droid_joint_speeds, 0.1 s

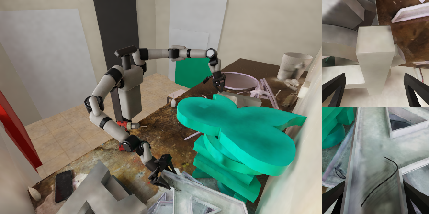R joints -47 63 -48 -78 73 11 -5, 613 -404 143, 87 9 -49, 12 -99 3, 68. L joints -85 36 -53 -48 -76 -68 -26, 590 310 287, 46 9 -88, -14 99 3, 78. Camera 793 -752 804, -47 68 -56, 83 56 0

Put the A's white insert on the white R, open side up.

[0.02, -0.01, -0.01, -0.02, -0.01, -0.03, 0.05, 0.70, 0.06, -0.04, 0.06, 0.03, -0.10, 0.02, 0.03, 0.13]
